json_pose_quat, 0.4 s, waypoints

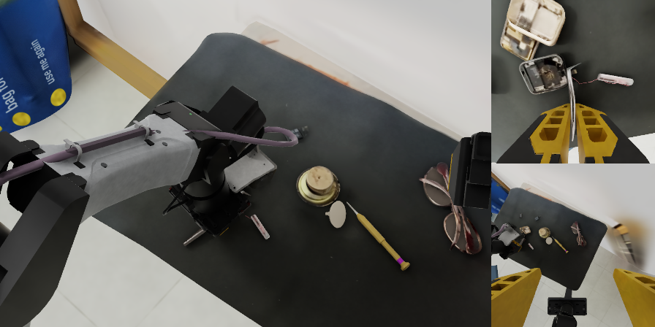R 277 -274 310, 47 -1 -88, 0 -100 1, 94. L 327 41 17, 8 -8 -99, -64 -77 1, 5. Camera -20 -50 819, 48 7 -88, 14 -99 0
{"right": {"position": [0.277, -0.274, 0.310], "rotation": [0.006, 0.970, 0.004, 0.242], "gripper": 0.094}, "left": {"position": [0.327, 0.041, 0.017], "rotation": [0.025, 0.939, -0.339, 0.050], "gripper": 0.005}}

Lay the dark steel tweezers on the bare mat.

{"right": {"rotation": [0.006, 0.970, 0.004, 0.243]}, "left": {"position": [0.331, 0.043, 0.036], "rotation": [0.026, 0.938, -0.339, 0.059], "gripper": 0.000}}
